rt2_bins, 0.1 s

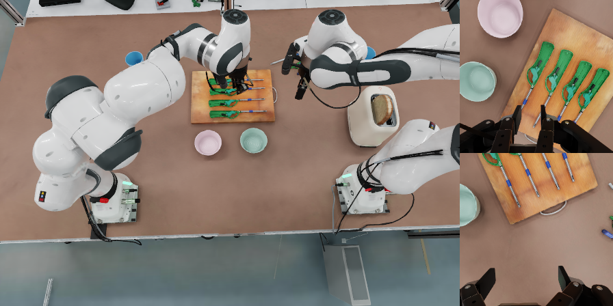R 340 -270 208, 0 0 -100, 92 -39 0, 88. L 356 -15 208, -1 -2 -100, 90 43 -1, 31. Camera -230 25 1098, 33 0 -94, -4 -100 -1

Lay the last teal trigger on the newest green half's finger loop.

0 128 128 128 128 128 128 1 139 120 131 128 128 127 46
